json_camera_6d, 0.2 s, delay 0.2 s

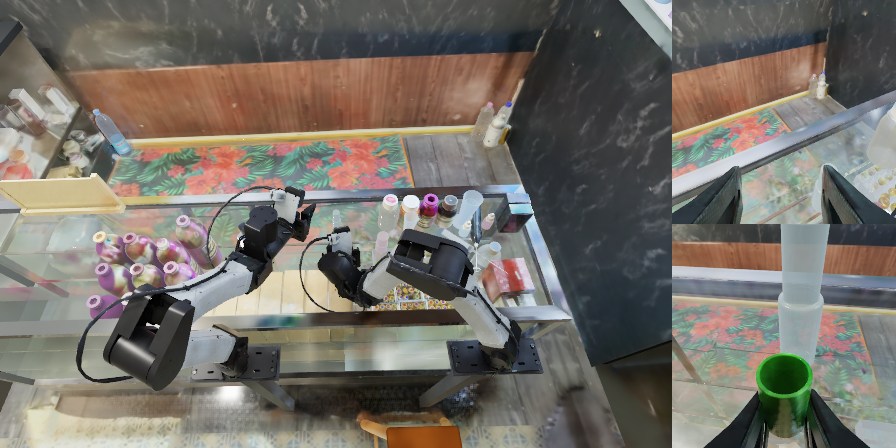R 2 49 1040, -16 -61 78, 98 -16 8, 24. L -81 -49 904, 43 -60 67, 90 36 -26, 46. Camera 922, -3 -54 -84
{"right": {"position": [0.002, 0.049, 1.040], "rotation": [-0.081, -0.779, -0.621, 0.984, -0.162, 0.075], "gripper": 0.024}, "left": {"position": [-0.081, -0.049, 0.904], "rotation": [0.085, -0.717, -0.692, 0.898, 0.356, -0.259], "gripper": 0.046}}

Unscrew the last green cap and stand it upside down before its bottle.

{"right": {"position": [0.004, 0.051, 1.041], "rotation": [-0.096, -0.785, -0.613, 0.984, -0.166, 0.058], "gripper": 0.000}, "left": {"position": [-0.081, -0.049, 0.904], "rotation": [0.085, -0.717, -0.692, 0.895, 0.360, -0.262], "gripper": 0.047}}
